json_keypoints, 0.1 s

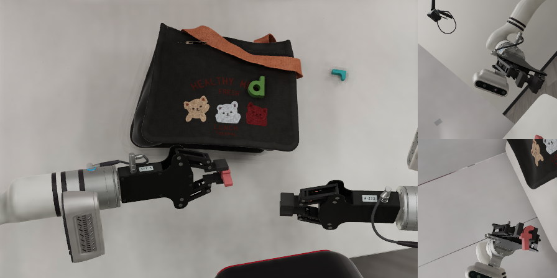R 201 -64 264, 21 97 -8, -34 0 -94, 16. L 267 17 230, 0 -99 -15, -64 11 -76, 15. Camera 100 59 1038, 26 -4 -97, -17 -99 0
{"right": {"points": [175.6, -180.7, 273.1, 207.1, -63.8, 280.7, 194.8, -63.7, 247.3]}, "left": {"points": [266.5, 136.0, 247.7, 255.2, 19.3, 216.4, 277.9, 15.3, 243.1]}}

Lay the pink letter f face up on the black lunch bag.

{"right": {"points": [175.6, -180.5, 273.1, 207.1, -63.6, 280.8, 194.9, -63.6, 247.4]}, "left": {"points": [266.0, 133.2, 247.3, 259.1, 14.9, 226.3, 271.6, 13.1, 241.8]}}
